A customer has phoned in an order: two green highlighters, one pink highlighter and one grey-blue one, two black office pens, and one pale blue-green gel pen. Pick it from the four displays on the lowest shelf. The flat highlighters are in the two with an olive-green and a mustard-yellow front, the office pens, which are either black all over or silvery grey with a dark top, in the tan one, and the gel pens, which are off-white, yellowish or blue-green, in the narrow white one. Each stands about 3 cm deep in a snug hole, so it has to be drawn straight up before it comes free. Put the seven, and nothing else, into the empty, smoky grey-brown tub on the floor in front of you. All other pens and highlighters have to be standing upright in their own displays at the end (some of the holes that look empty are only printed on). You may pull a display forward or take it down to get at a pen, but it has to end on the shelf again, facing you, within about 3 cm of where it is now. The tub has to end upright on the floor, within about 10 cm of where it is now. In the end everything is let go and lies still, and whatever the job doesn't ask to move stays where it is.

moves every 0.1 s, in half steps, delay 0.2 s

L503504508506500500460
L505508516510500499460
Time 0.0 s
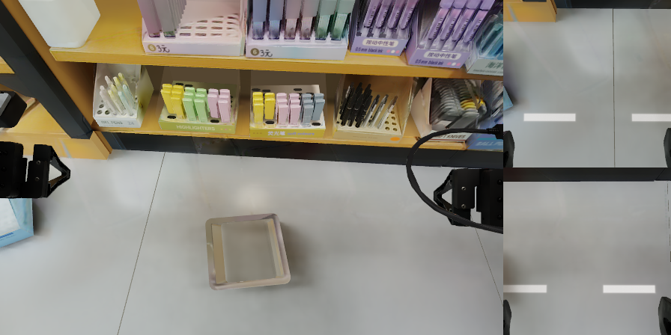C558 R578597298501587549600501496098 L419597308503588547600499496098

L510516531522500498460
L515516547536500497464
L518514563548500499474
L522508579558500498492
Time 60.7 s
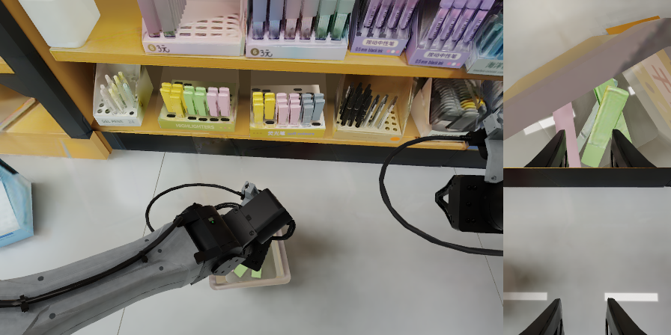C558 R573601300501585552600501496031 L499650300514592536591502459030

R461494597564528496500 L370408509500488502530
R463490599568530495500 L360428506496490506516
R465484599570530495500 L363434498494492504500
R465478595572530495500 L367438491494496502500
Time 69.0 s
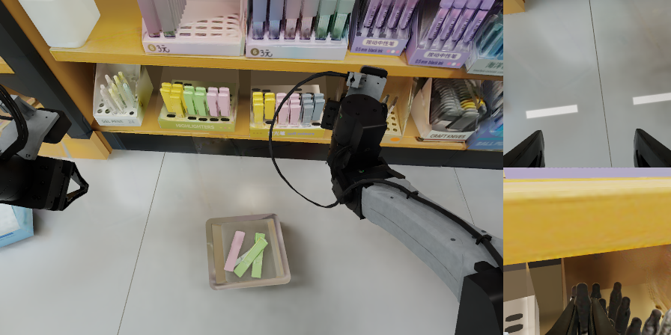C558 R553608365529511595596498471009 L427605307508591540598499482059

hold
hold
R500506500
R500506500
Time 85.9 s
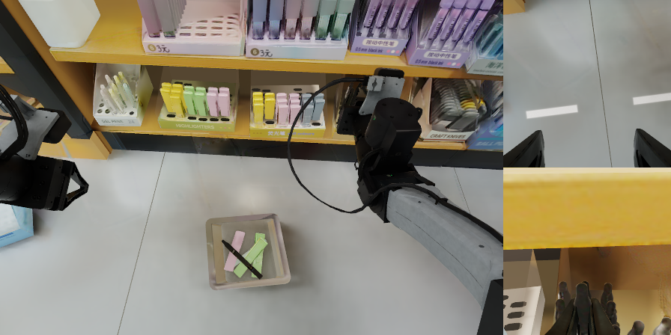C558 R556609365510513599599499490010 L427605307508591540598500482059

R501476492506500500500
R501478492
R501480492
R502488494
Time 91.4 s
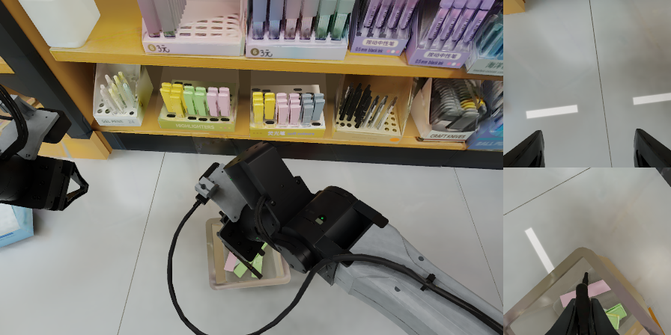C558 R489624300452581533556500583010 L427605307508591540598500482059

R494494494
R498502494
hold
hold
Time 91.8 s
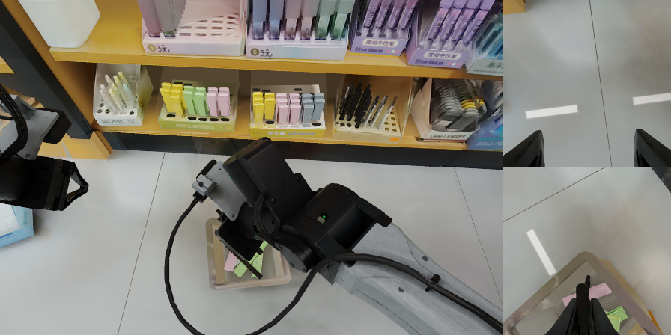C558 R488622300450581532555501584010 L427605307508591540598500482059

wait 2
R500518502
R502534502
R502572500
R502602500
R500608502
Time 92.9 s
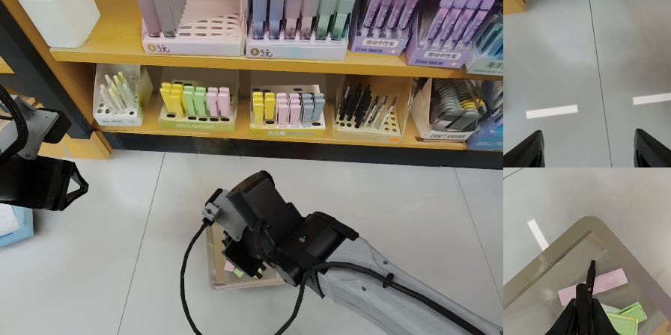C558 R490643297453584529555502584010 L427605307508591540598500482059

R493530513509502507500
R496520506506500506509
R498514504504500504509
R498508504502500502507
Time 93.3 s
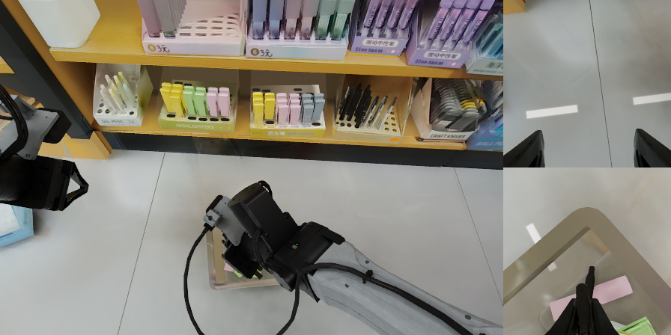C558 R488649299451582530555501584010 L427605307508591540598500482059

R500508502
R502510500
R504508500
R504508500
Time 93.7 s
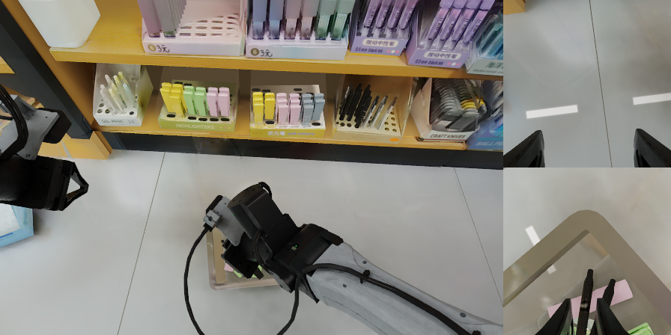C558 R488649299450581531554501584017 L427605307508591540598500482059

R504508498
R504504500
hold
hold
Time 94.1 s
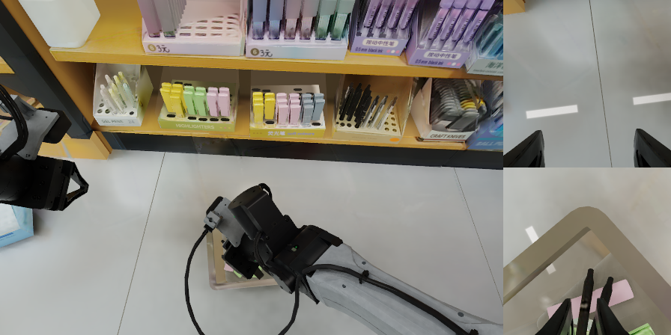C558 R488650299450581531554501584017 L427605307508591540598500482059

hold
R500484498500502502500
R500464498502500504500
R504426502505504508500
R507388508509506511500
R516368523513516519512
R529374536516524523512
R553416546514536521506
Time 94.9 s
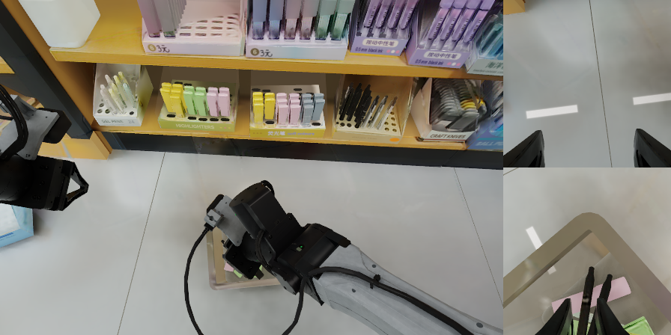C558 R488643299449579533554500584020 L427605307508591540598500482059

R564448554513544519500
R568464559515550519500
R569468563519552519500
R567458569525554518500
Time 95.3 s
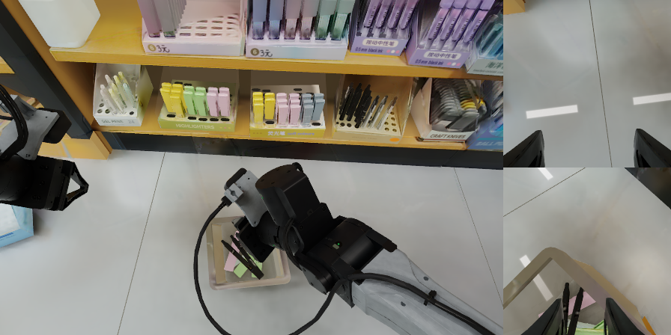C558 R494632305446572544564501577029 L427605307508591540598500482059

R567450575529556520500
R572446577531556520500
R574446577533556520500
R576446577533556518500
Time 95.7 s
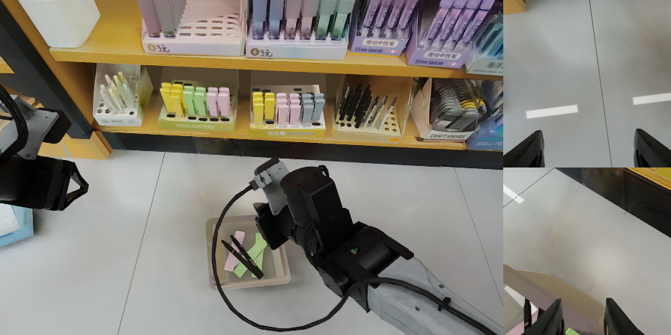C558 R506632314456565563582500557029 L427605307508591540598500482059

R575442575535556516500
R577442575537558515500
R579448575537558513500
R577458575533556510500
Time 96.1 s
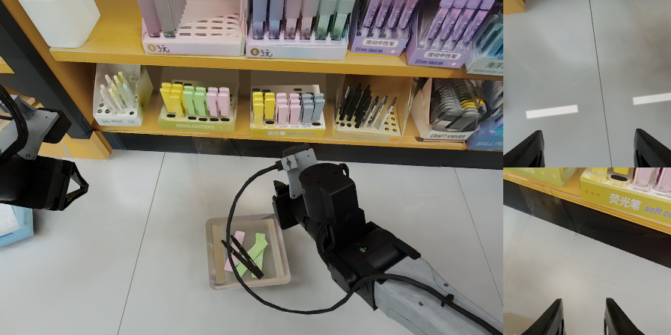C558 R516628324471554579593499536029 L427605307508591540598500482059

R573462573531552508500
R560466582531544508500
R549462593531536508500
R531458592527524508500
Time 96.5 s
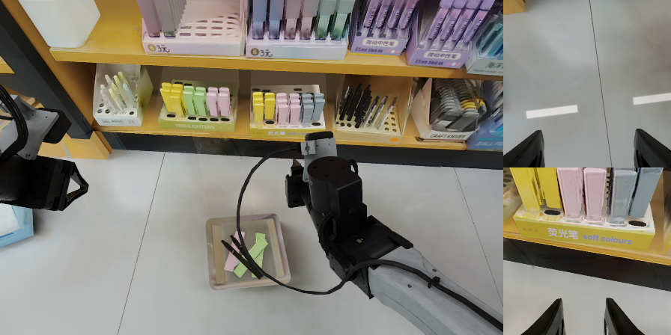C558 R526627335489543589599497513029 L427605307508591540598500482059

R518448585527516508500
R509442568523510508500
R506446556519508507500
R505456538514506505500
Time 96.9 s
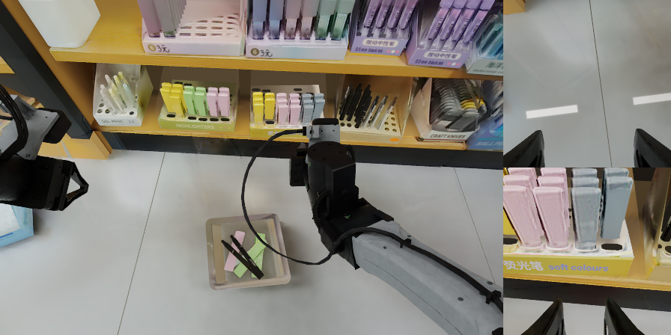C558 R530629346498538593600498503029 L427605307508591540598500482059

R504462526512504503500
R503468516510504503500
R503468514508504501500
R503468514508504503500
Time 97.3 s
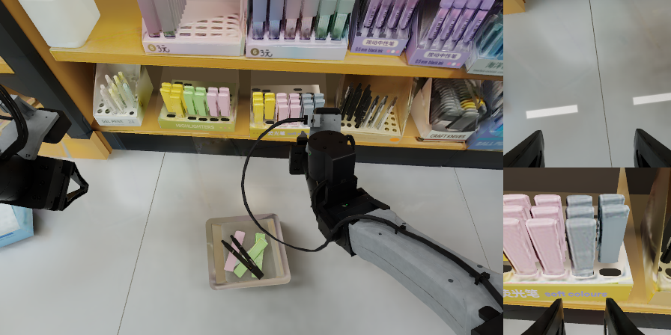C558 R531626351499535594600499501029 L427605307508591540598500482059

R503470514508504503500
R505476510508504501500
R504486506
R504494504
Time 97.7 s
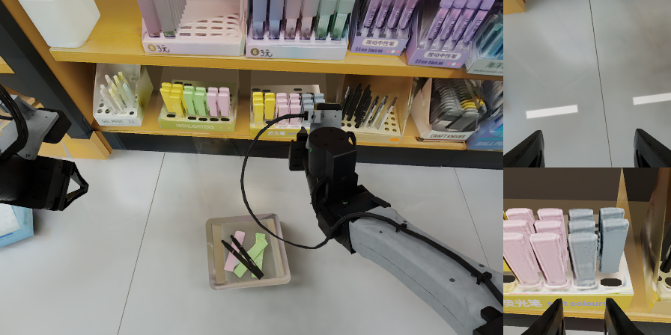C558 R530624352499532595600500501029 L427605307508591540598500482059

R504496502
hold
hold
hold
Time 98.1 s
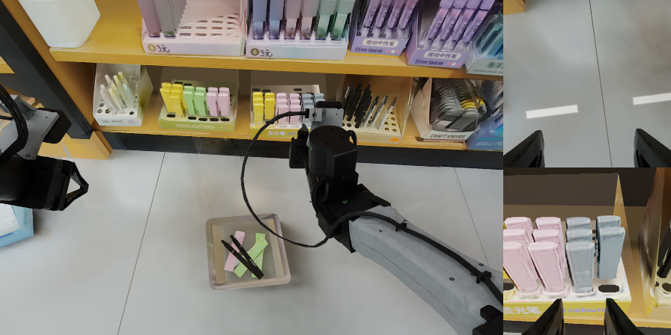C558 R531623352500531595600500500029 L427605307508591540598500482059

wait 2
R499500510
R497498520
R498498532498502500500
R498500534
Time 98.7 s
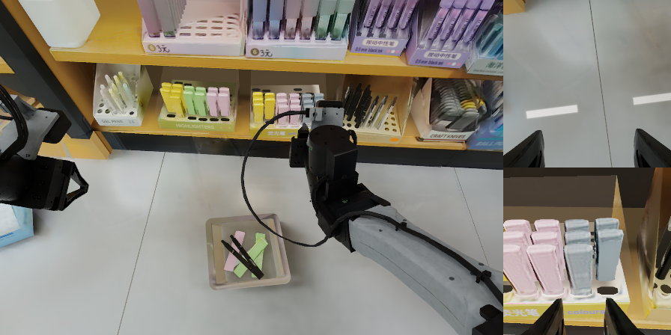C558 R531622353501530595600500499029 L427605307508591540598500482059

R498506528
R499512520
R499518516494500498500
R499518514494498498500
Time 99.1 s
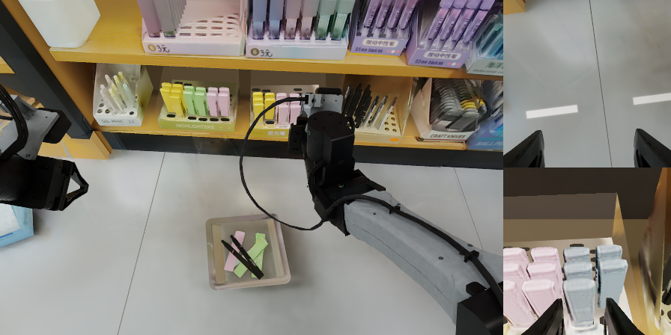C558 R531620359502528596600500498029 L427605307508591540598500482059

R499516514494498498500
R499514514494498498500
R495512508494496498500
R494514502494496498500
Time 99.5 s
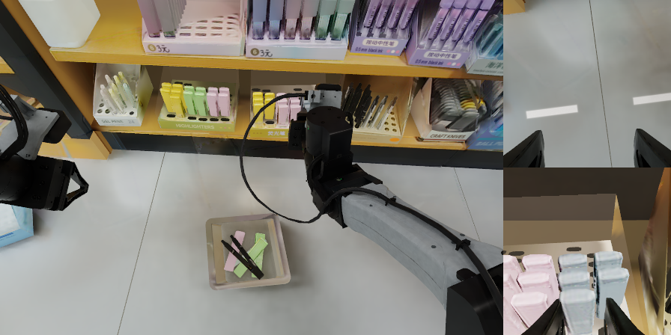C558 R531620362503528596600500497029 L427605307508591540598500482059

R494518496494496498500
R494518496494496500500
R494518496494496500500
R494518496494496500500
R496516496494496500500
R496516496494498500500
R498512498
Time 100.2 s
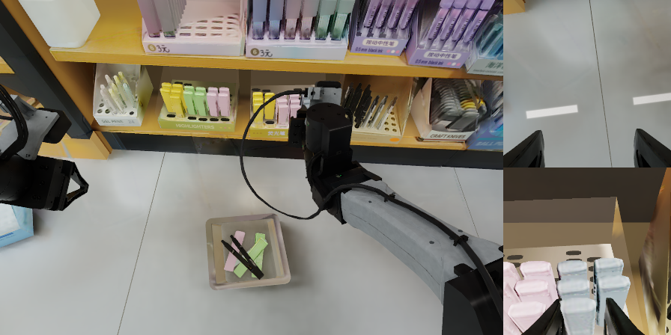C558 R531620363503529596600500497029 L427605307508591540598500482059

R500508498
R500504498
hold
hold
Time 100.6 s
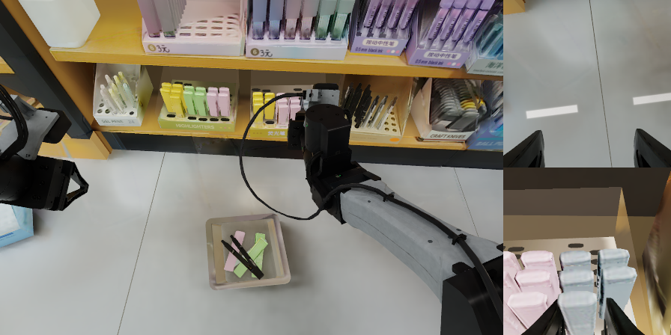C558 R531622363502531595600499498029 L427605307508591540598500482059

hold
R498498500500500500485
R496498500500500500485
R496498500500500500491
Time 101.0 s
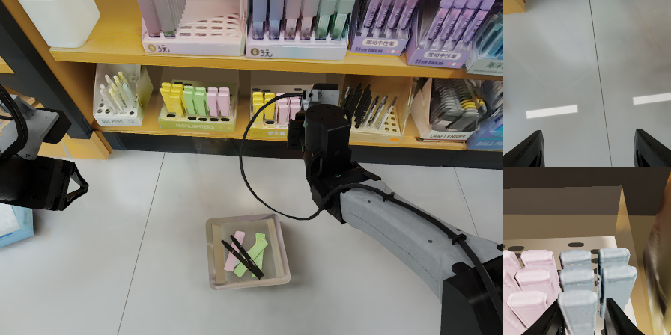C558 R531622363502531595600500498026 L427605307508591540598500482059

R498498500502500500493
R500498502502502500493
R502498502500502500493
hold
R502486502496502498490
R502474500492502499490
R502456500492502499490
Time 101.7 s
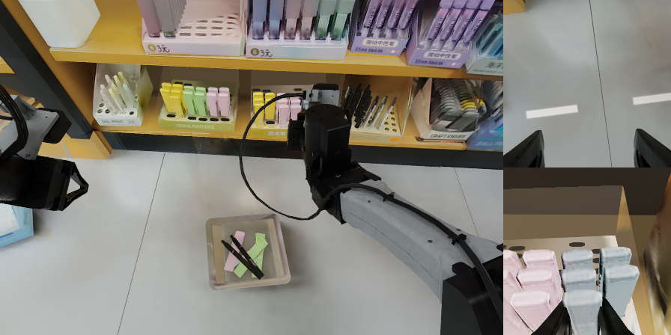C558 R531622363502532595600500498021 L427605307508591540598500482059

R504440498
R504434498502500500490
R504426496508500501490
R504432496514500503490
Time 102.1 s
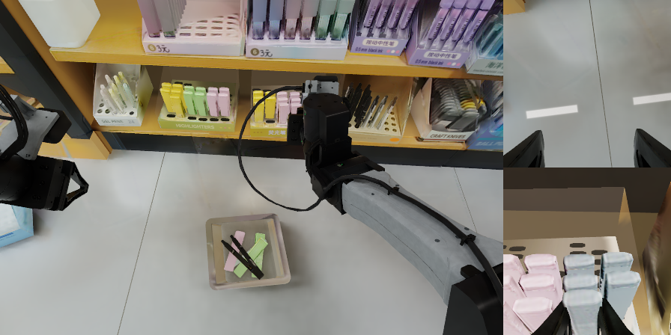C558 R530620363502537593600499498021 L427605307508591540598500482059

R502432496518500503490
R502434496518500503490
R502432496518500503490
R504430496518500503490
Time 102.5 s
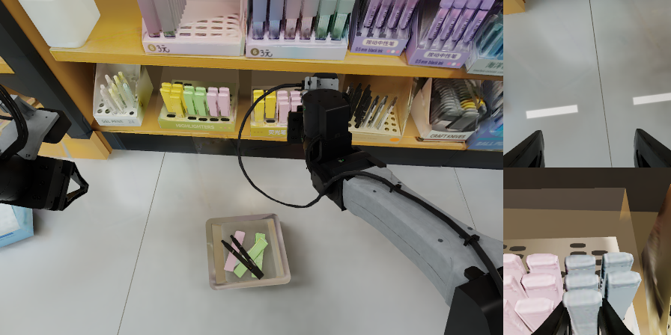C558 R530620363503539592600498498021 L427605307508591540598500482059

R504428496518500503490
R504434496516500503490
R502446498514500503490
R502460500512500501490
R500470500508500501490
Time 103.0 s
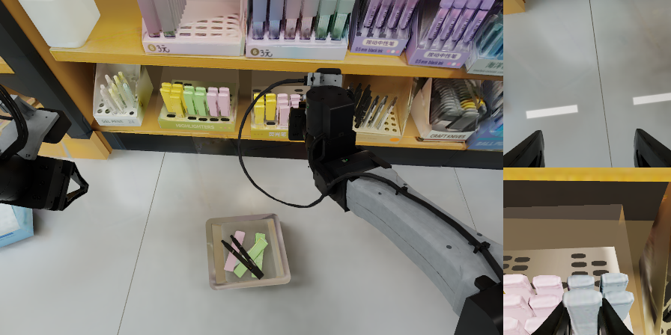C558 R531615363502535594600499498021 L427605307508591540598500482059

R500476500506500500490
R502478500
R502480500
R500484500
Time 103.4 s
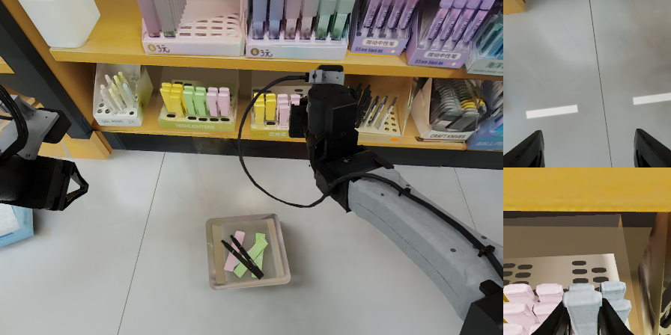C558 R531613363502533594600500498021 L427605307508591540598500482059

R500492500
hold
hold
hold
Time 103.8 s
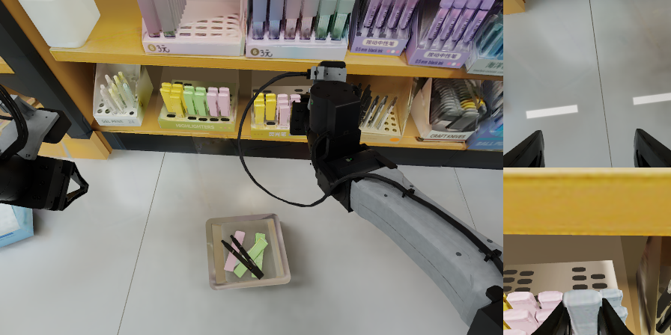C558 R531610363502531595600500498021 L427605307508591540598500482059

hold
R499500482
R498500466494500500490
R495502430488500501490
R487514401478498500490
R466540384462492499490
R450560381450490498490
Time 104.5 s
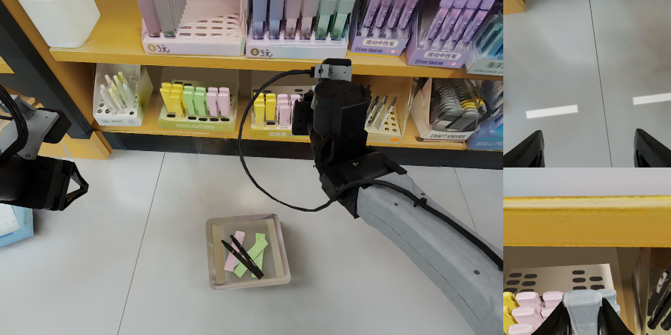C558 R531605358502530595600500498021 L427605307508591540598500482059

R438584384439486494490
R434596384433484493490
R436588386433486491490
R436578384435486491490
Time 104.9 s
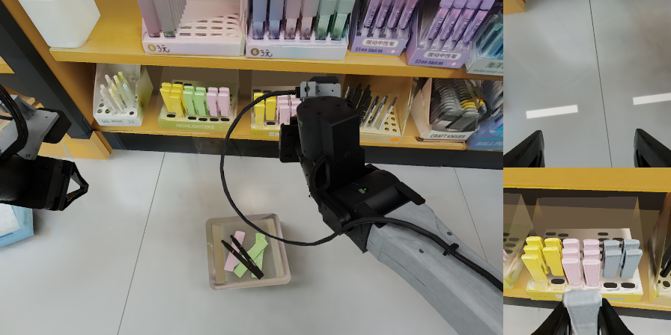C558 R521606341494545589600501506021 L427605307508591540598500482059

R435574380435484491490
R435582380433484489490
R440594382431484485490
R442602382430484481490
